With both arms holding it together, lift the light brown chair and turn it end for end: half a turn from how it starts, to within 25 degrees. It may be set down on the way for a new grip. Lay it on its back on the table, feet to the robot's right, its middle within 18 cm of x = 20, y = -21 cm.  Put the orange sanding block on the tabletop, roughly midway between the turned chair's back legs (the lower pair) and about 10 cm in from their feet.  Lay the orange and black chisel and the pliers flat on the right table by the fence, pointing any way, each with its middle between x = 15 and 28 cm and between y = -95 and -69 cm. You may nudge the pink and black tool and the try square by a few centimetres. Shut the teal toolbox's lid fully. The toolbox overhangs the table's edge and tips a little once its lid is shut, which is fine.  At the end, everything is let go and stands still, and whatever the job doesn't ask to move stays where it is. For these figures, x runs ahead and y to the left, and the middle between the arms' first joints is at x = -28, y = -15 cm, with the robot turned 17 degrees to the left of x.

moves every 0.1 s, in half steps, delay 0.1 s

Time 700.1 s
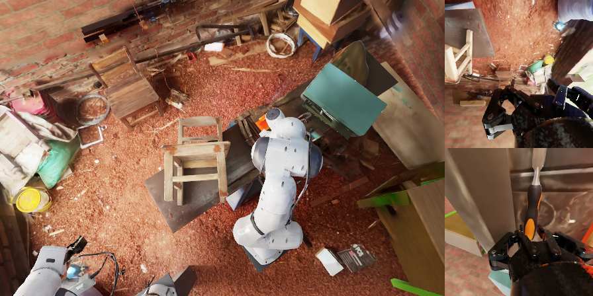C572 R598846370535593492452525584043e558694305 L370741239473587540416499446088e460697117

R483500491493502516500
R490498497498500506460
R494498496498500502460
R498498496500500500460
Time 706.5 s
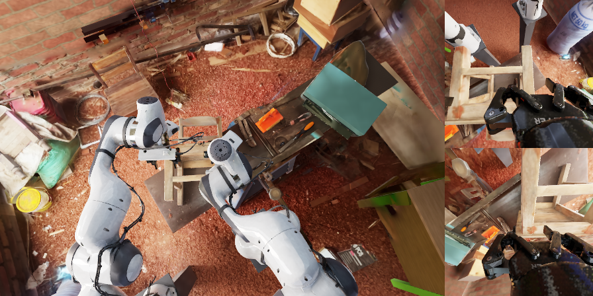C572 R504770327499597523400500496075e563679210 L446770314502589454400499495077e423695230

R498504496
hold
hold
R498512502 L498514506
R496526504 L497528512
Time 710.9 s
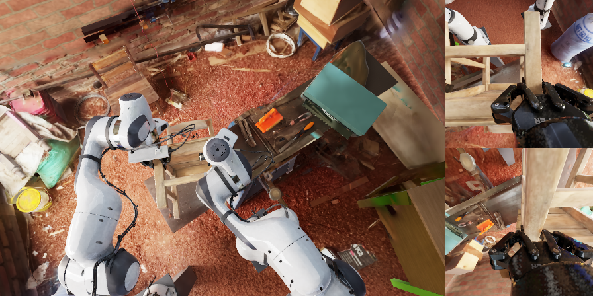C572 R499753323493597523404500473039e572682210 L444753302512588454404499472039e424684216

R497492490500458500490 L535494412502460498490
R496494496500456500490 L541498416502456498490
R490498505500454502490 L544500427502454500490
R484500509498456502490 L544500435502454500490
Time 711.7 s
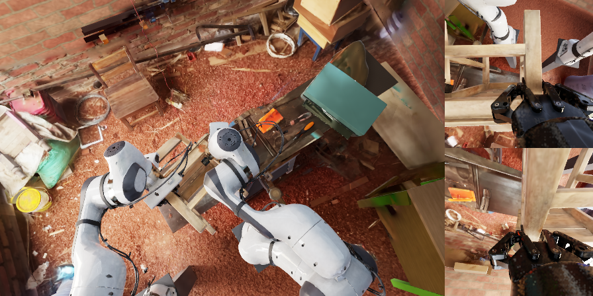C572 R494752325481597514439500421039e580681221 L462751275536589471439498421039e437670178

R463502516500456500490e485478547 L549504477502454498490
R461502516500454502490 L549502483502454500490
R457502514498454502490 L549500489502454500490
R457502510498454500490 L550502493502454500490
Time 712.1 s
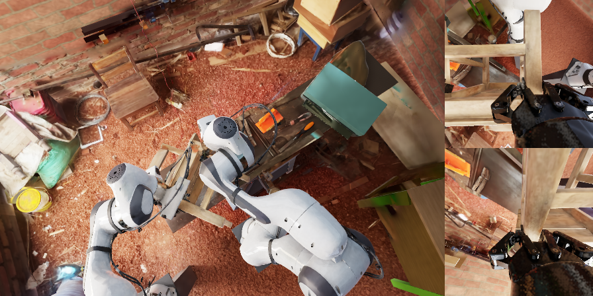C572 R487752328478597507469500405039e578677231 L474752271544589485469499405039e444671163

R452502509498456500490 L546502499502454500490
R452502507498456502490 L546502505502454500490
R450500503498456502490 L543500512502454500490
R448500501498456500490 L541500516502454500490
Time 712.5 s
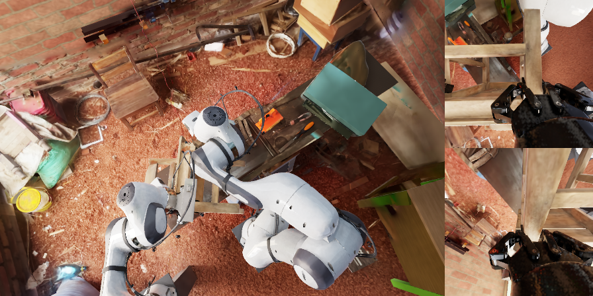C572 R477753329477597500503500400039e573673241 L484752271546589500503499400039e450674152

R444500495498456500490 L537500520502454500490
R444500493498456502490 L533500524502454500490
R443500489498456502490 L530500528502456498490
R443500487498456502490 L528500532502454498490
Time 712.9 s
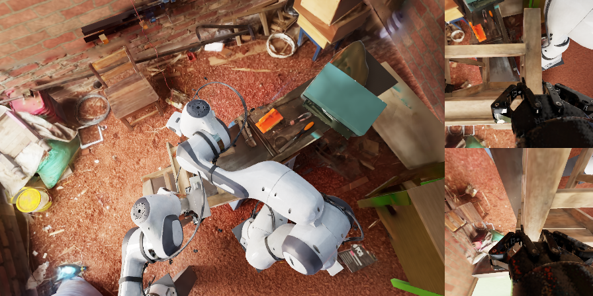C572 R467753328479597492536500407039e565671249 L492753275543589516536499407038e455677146

R443500481498456500490 L522500537500454500490
R443500479498456502490 L518500539500454500490
R447500475498456502490 L514500541502454500490
R448500471498456502490 L510500543502454500490
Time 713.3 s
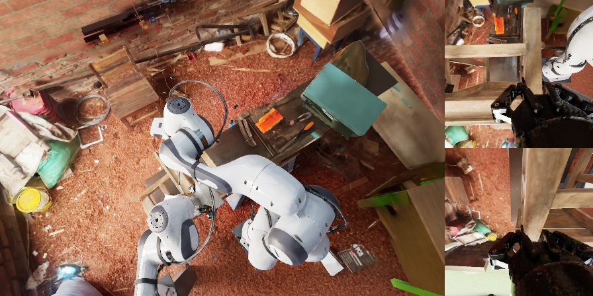C572 R455753324483597485566500425039e556670255 L498753283535589530566499425038e462680146

R452502469498456500490 L507502546500456500490
R454502469498458500490 L503500548500456500490
R462514470498462500490 L499514546500460500490
R470524472498466502490 L498526542502464502490
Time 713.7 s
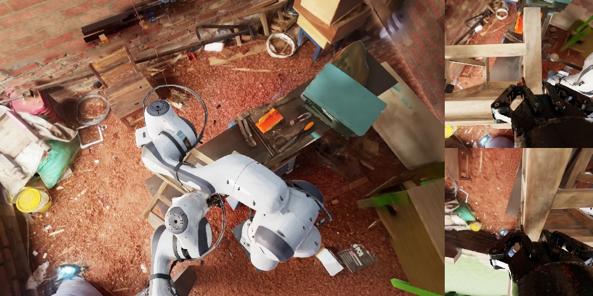C572 R446754317489598481586500449039e547670257 L499754292524589539586499449038e469683149

R483550481498476500490 L500550536500474500490
R488568493498484500490 L498568532500482500490
R494572502498492502490 L500568528500490498490e536516534
R498562508498496502490 L501560524502494500490e538520530
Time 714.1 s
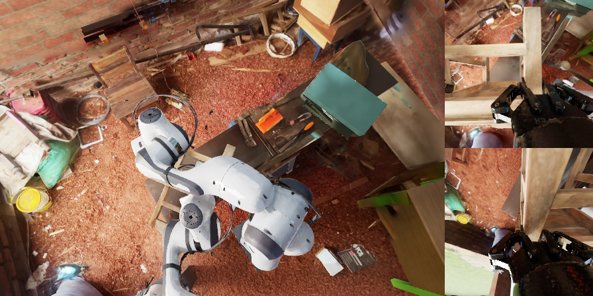C572 R444769315493597479593499462039e541670258 L500769298518589542593499462038e476685156

R503544514 L503544524
R505538516 L505536524
R505534518 L503530526
R503532518 L503528526e522514529
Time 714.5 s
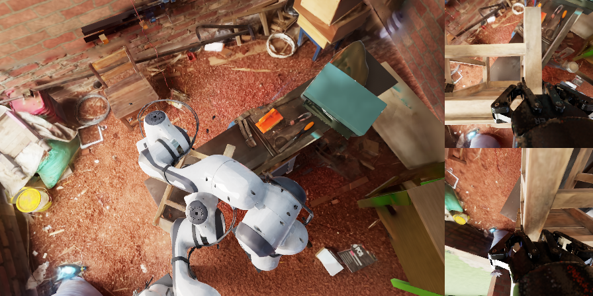C572 R446777319493597479593499462039e536671260 L502777302517589542593500463038e481688161

R505528516 L505524526e527520525
R505528514498498502490 L505524526
R505526514 L505522526
R505526516 L505520526
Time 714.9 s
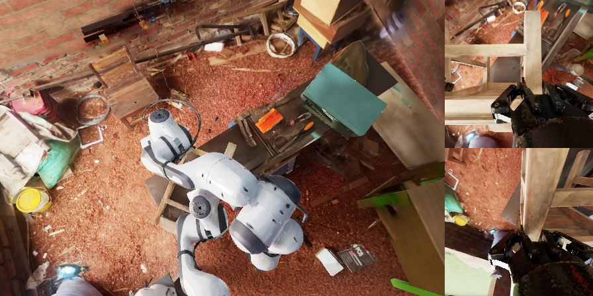C572 R447781323492597479593499463039e533672261 L503782306516589542593500464038e485690166

R505524516 L505516526
R505522514 L505514526e515514523
R503516510 L503508522e515514515
R502512506 L503504516
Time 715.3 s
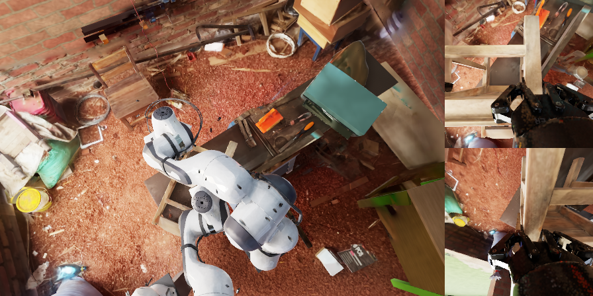C572 R448785327493597479593499463039e530673262 L504785309517589542593500464039e486692171

R500508500498500500523 L501500510502500498523
R498506496498500500523 L498498508502500498523
R498506496498500500523 L498496506502500498523
R502512492498500500516 L496500502502500500517
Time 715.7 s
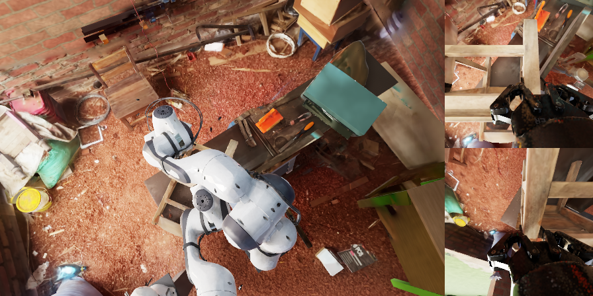C572 R448784328492597479593499464058e530673262 L505785311517589543593499464058e488693171

R504516494500500500508 L492502500500500500508
R504514494 L492502500
R504514494 L496500500
R502510496
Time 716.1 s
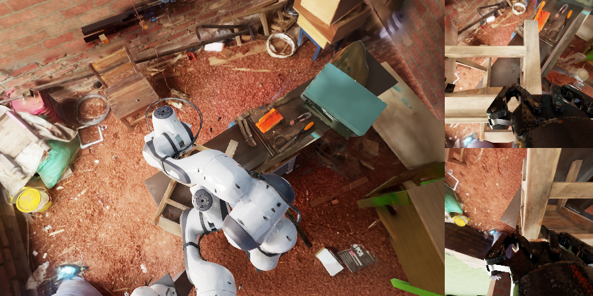C572 R448785327492597479593499464062e530673262 L505785311517589543593499464062e488693172

R500504498
hold
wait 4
R500488500 L498486500
R500476500 L496470498
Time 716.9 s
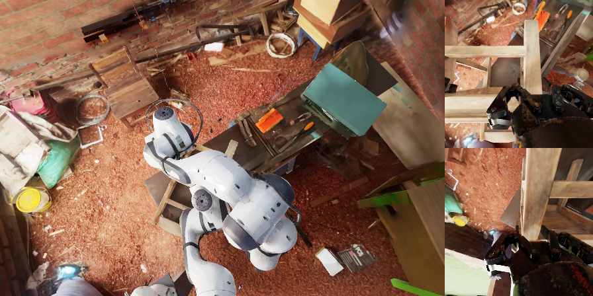C572 R448785327492597479593500464062e531672262 L504785311517588543593500464062e487692170

R506448502500502502500 L485444487498504502500
R514430505502504504500 L473430477498506502500
R535416514509508516500 L442424457496510502500
R551414521513510523500 L419428440494514502500e462476434
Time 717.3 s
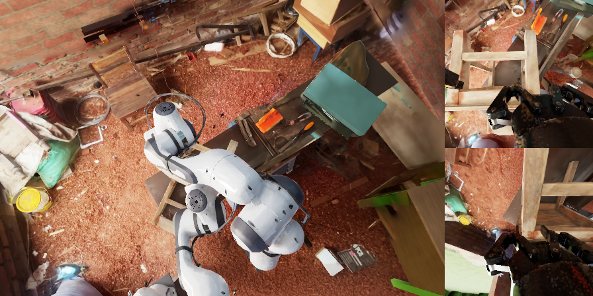C572 R450772329486597482592506461062e543671259 L498771307518589542591501459062e482689164

R584436533522516533500 L400440426494516504500e464484424
R601458544526520539500 L393448422494520506500
R615490552532522536500 L389464416494520508500
R617502556534522530500 L385468418494522506500
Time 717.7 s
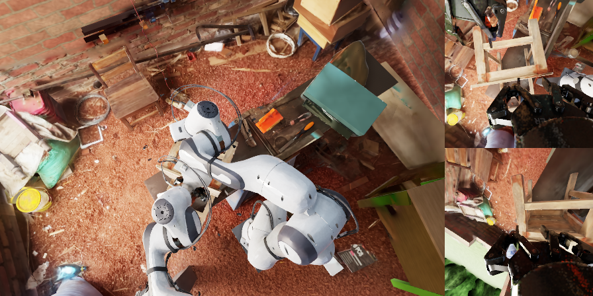C572 R470761339459591504579538453062e569673249 L475760292520591536585502447062e475686151

R616510562537526514500 L385474420495524510500
R614514562538526502500 L385478420495526512500
R612516566539530484495 L386480424495528514500
R610516568537532474495 L383482422495528516500
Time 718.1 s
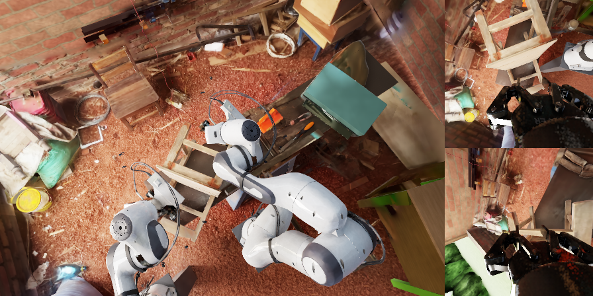C572 R495763354460584537569555452060e577676236 L450756275518594529572507431062e472687141

R606516570532534462495 L380484425493532522500
R602516574528534458500 L380484427492538529500
R603516578516536455500 L378484431490542533500
R605514584506536456500 L376484431490546533500
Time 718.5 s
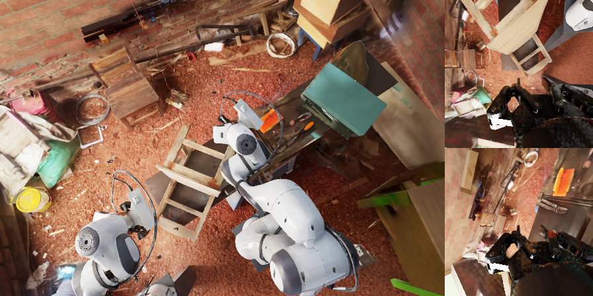C572 R521767371502581558570541442056e557671237 L421753258504598518542515410062e471689137

R601512588486534461500 L376484429490548533500
R597516587472532470500 L376484431488550531500
R595524585455526482500 L378486433486550531500
R595530585448522493500 L378486435484548529500
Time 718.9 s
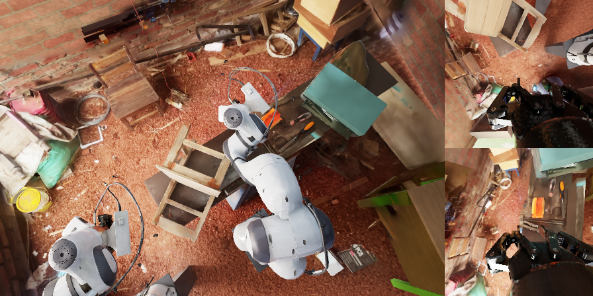C572 R540771386528588539562515423056e547671255 L398750246488599511506512401062e470689136

R594542577446516509500 L395490444485540525500
R592548571449510519500 L411492453487534521500
R593564557458500534500 L438494469491524515500
R589570553466496544500 L455496479495514510500
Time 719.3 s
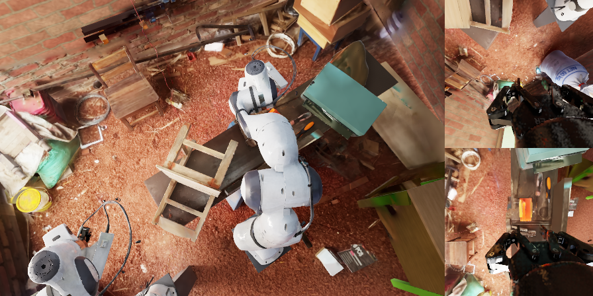C572 R561783399517599502556492418056e549679283 L379749236476597507478501402062e469688136

R581576544479494551500 L477496489496506506500
R572574538485492551500 L492498494
R550566527492492544500 L498496500
R533558520496492534500 L498496500
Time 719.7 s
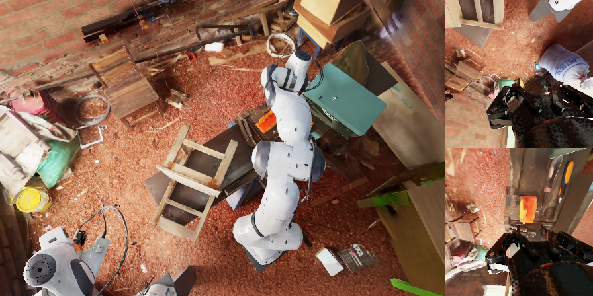C572 R578802406478597490561506421056e560694303 L377749235474596506475500403062e469688136

R511538511499496520500 L498496500
R502524504499498510500e531522510 L498496498
R496506500e518506499
hold
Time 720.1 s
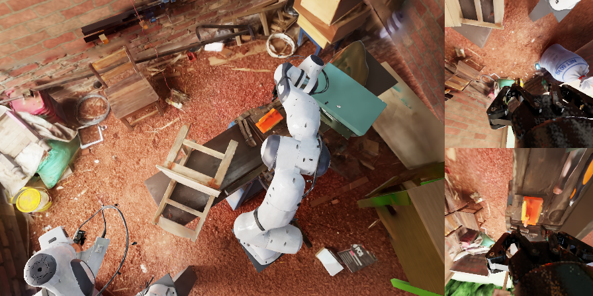C572 R578807407471595489562510422056e565699308 L377749234474596506475499403062e469688136

hold
hold
hold
hold
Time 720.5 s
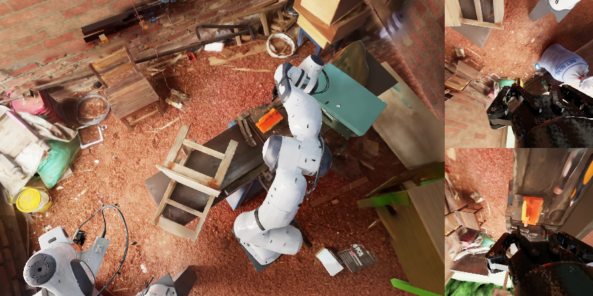C572 R579807408471595489562510422056e566700308 L377749234474596506475499403062e469688136

hold
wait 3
R494516498
R488534497496500502500
R482554493496500502495
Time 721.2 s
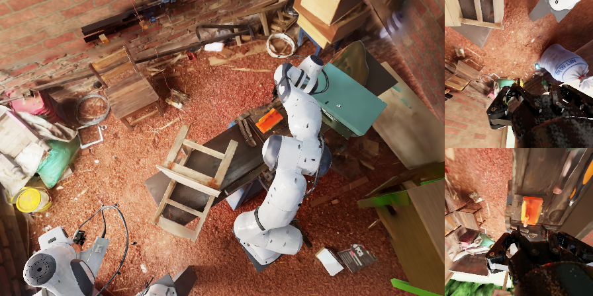C572 R577812406471595487562508422055e566701309 L377748234474596506475499403062e469688136

R480560495498500502495
R478556495500500502488e516514505
R480554493502498502491e520514503
R490540495502500500460
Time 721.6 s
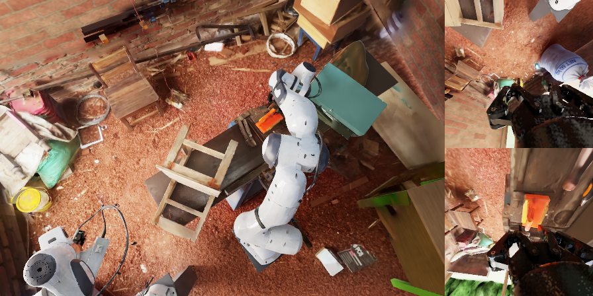C572 R573823405470594486563508423042e567704311 L377748234474596506475499403062e469688136

R492526496500500500460
R490508501500500500461
R498502502500500500471e516500495
R502500500502500500480e518500493
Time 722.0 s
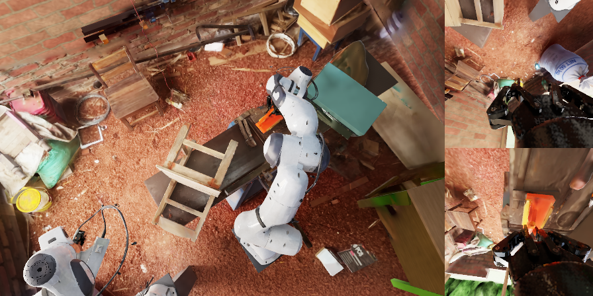C572 R572826405470594485563508423016e569706312 L377748234474596506475499403062e469688136

R502500500502500500484
R498500500500500500484
R496500500500500500484
hold
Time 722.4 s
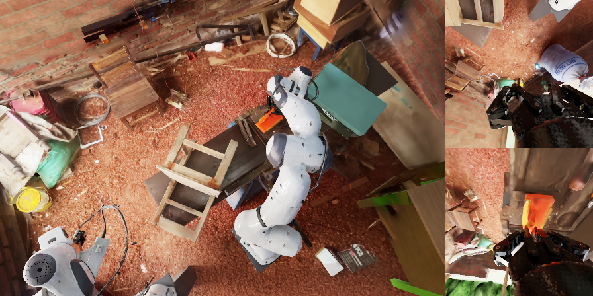C572 R572826405470594486563508423016e570706311 L377748234474596506475499403062e469688136

hold
hold
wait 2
R496486498
R494472496
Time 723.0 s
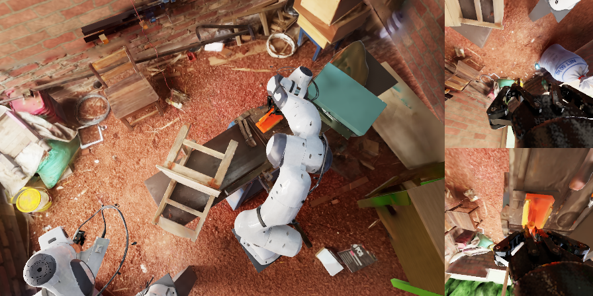C572 R572826405470594486563508422016e570704310 L377748234474596506475499403062e469688136

R477454487
R463448480
R436452468498498500490e488454465
R422458460496498500490e484454463
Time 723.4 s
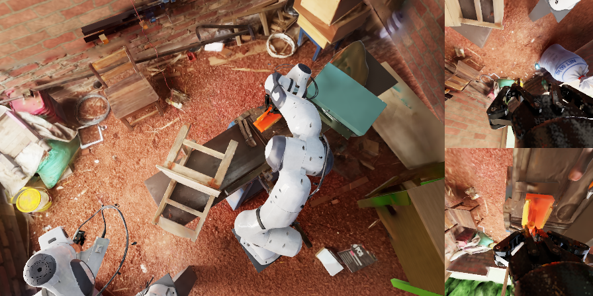C572 R564816401470594485563508423016e567698306 L377748234474596506475499403062e469688136

R428472460496498500490
R438480465
R453488477500498500490
R463492482
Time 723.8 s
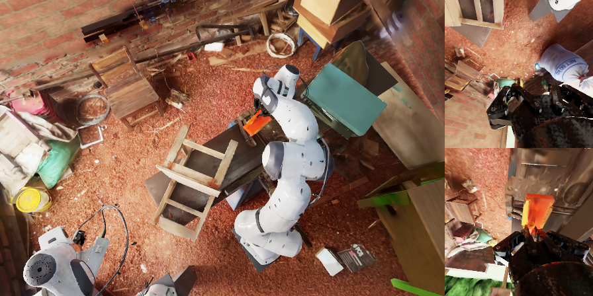C572 R550811394470594483565507424016e564691301 L377748234474596506475499403062e469688136

R484494493
R496498498
R502500500
R500498500
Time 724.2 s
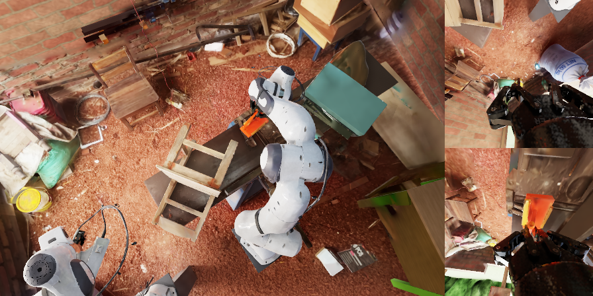C572 R548810393470594483565507424016e562689299 L377748234474596506475499403062e469688136

R500498500
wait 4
R479496489498498502490
R457494478
R424494462496490504490
R409496451496484506490
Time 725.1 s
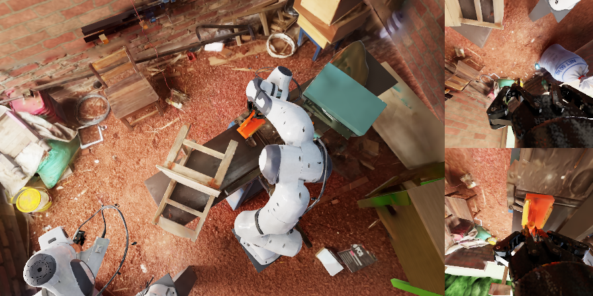C572 R539809389469593480568507427016e560688298 L377748234474596506475499403062e469688136

R393502442493476512490
R388506436491468517490
R386516428491470513490
R390526426492478508490
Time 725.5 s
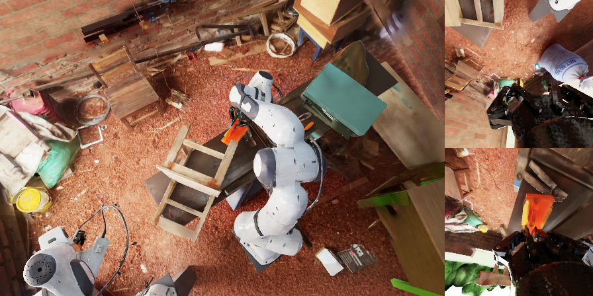C572 R515810375466588467581510442016e555687297 L377748234474596506475499403062e469688136

R397536418494484506490
R403540417494488504490
R411542417494490500490e490504505
R411544419494494500490e491508511
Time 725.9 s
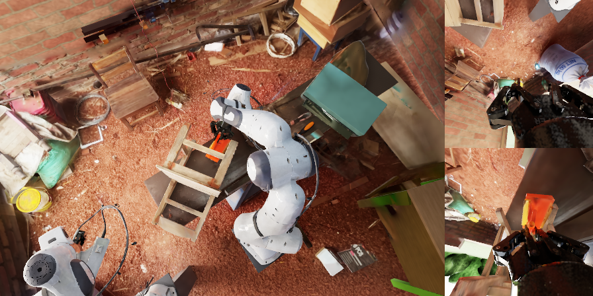C572 R493818356467585459587510451016e551687298 L377748234474596506475499403062e469688136

R430544434496496500490
R447542445498498500490
R464530466
R479522477500500500490
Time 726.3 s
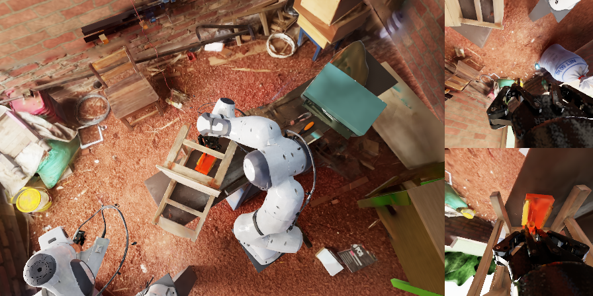C572 R481827344468584456588509453016e548689300 L377748234474596506475499403062e469688136

R494512492498500500524
R498504498498500500524
R498500502500500500524
R500500500500500498516e510504503
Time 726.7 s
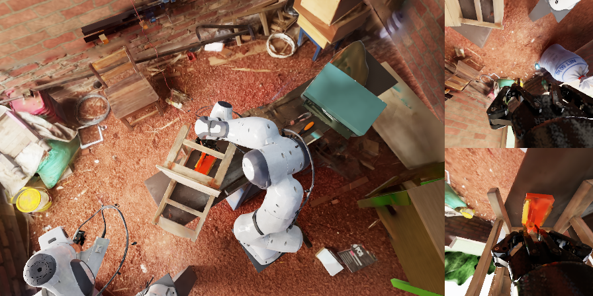C572 R480828343468584455588509453033e548690301 L377748234474596506475499403062e469688136

R500502500500500498507e510504503
hold
hold
hold
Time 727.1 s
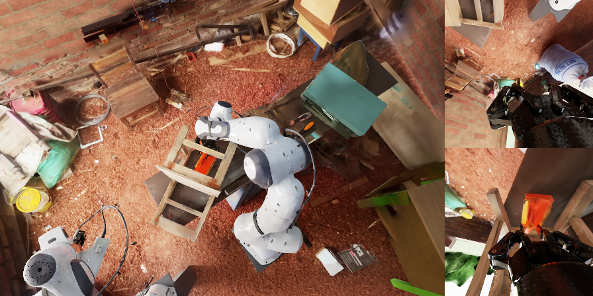C572 R480828343469584455588508453040e549690301 L377748234474596506475499403062e469688136

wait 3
R509490512
R517482523500504498500
R530470532497516486500
R534468534495528478500
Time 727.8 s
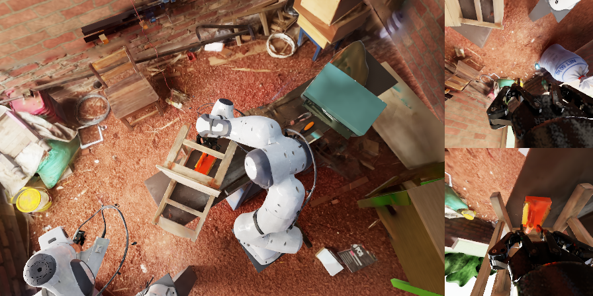C572 R483825348469585457585504447040e549689300 L377748234474596506475499403062e469688136

R528472532492536470500
R526478529492544468500
R525484525494546466500
R525482521494548466500
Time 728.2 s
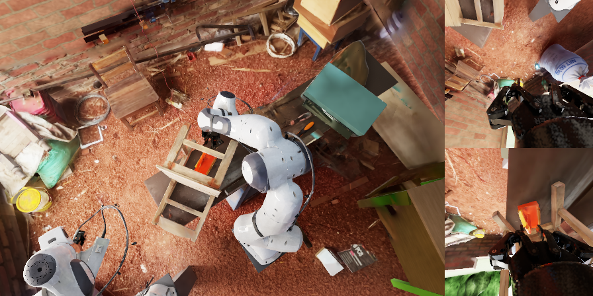C572 R489820355475589461562484423040e546686296 L377748234474596506475499403062e469688136

R525484521494550466500
R525484525496550468500
R542476538498550468509
R555470547498550470509
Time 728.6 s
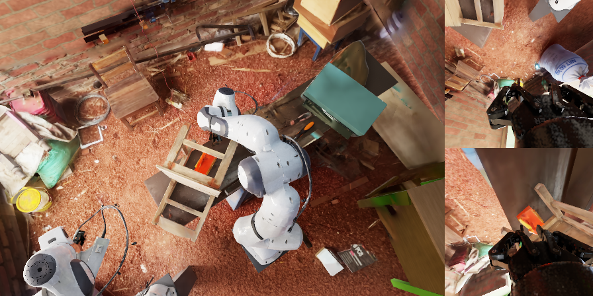C572 R496815362483593468516470406046e544684293 L377748234474596506475499403062e469688136

R576466562498552472515
R588468571500552472509
R588478565500552472513
R577488556501552474506
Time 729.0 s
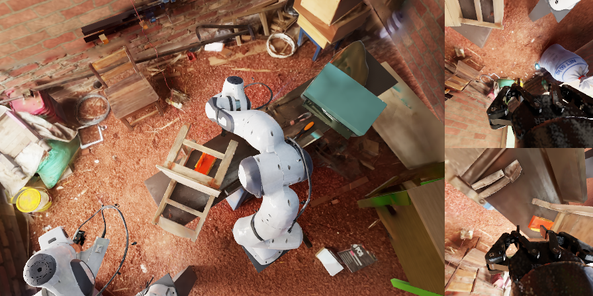C572 R512809375490596473476471407060e545684293 L377748234474596506475499403062e469688136

R567502546503552474510
R567508544505554474505
R558518537505554476510
R556526533503554476505
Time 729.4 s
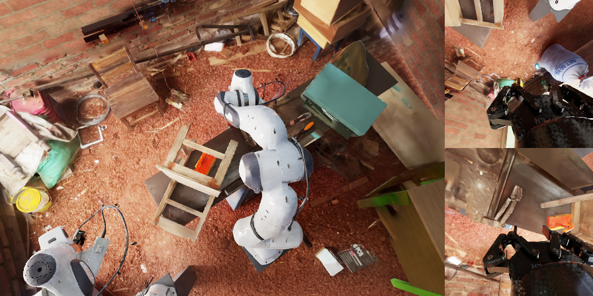C572 R527812385498598478431483429073e545687297 L377748234474596506475499403062e469688136

R552536527503552476509
R547540523505550478505
R537542516505540482500
R531542510503532484500
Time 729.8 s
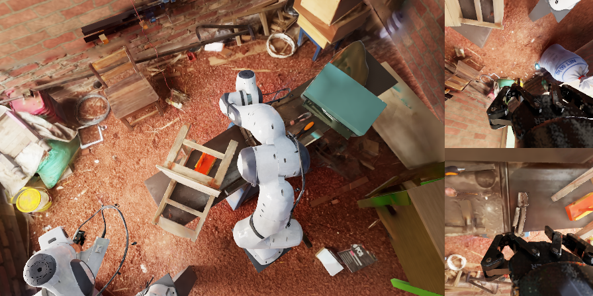C572 R536820388505598480411495454080e545690301 L377748234474596506475499403062e469688136

R518534505501520490500
R510528501502510496500
R506512500
hold
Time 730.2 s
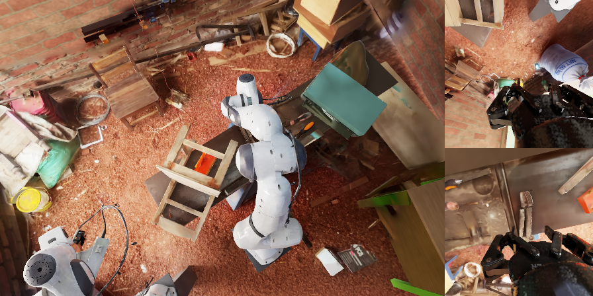C572 R538826389507598480407499464080e544693304 L377748234474596506475499403062e469688136

hold
hold
hold
hold
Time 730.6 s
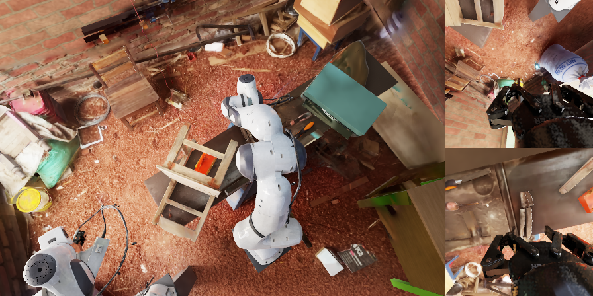C572 R538826389507598480407499464080e544693304 L377748234474596506475499403062e469688136

hold
R500512496
R500524494
R502546494500504500500
R504556494
R504556494500504500500
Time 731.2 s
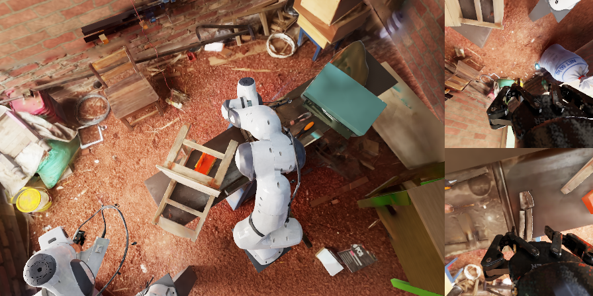C572 R539834387507598480406499466080e544695306 L377748234474596506475499403062e469688136

R502550494
R502544494502502500491
R502546494502500498491
R502534496502500498460
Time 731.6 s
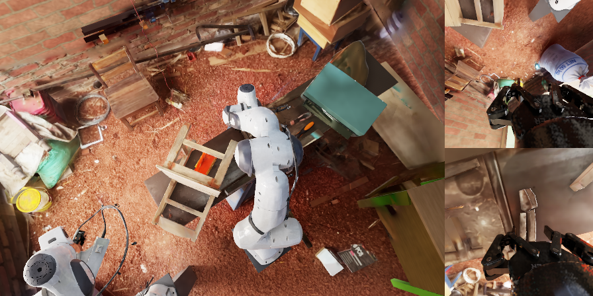C572 R539844385507598480406500467069e543699310 L377748234474596506475499403062e469688136

R502522500500500500460
R502506502500500500460
R502502502500500500460
R498502502500500500460
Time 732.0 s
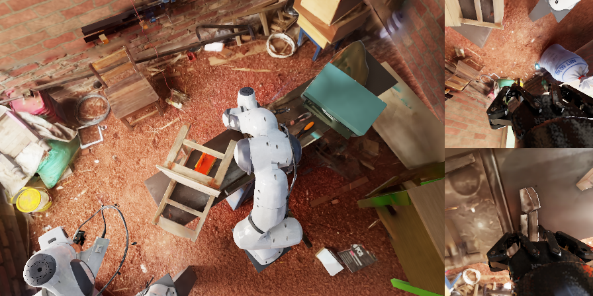C572 R540846385507598480406500467040e543701311 L377748234474596506475499403062e469688136

R498502500500500500460
R500502500500500500469
R500502500500500500476
R500502500500500500476
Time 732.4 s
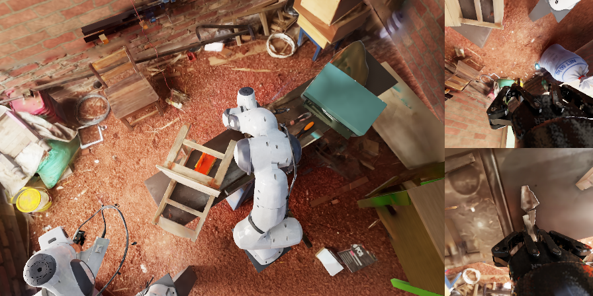C572 R539846385507598480406500467024e543700311 L377748234474596506475499403062e469688136

R500502500500500500476
R502488500
R502474500
R512446497502510500490
R520428495502516500490
R544428492502530500490
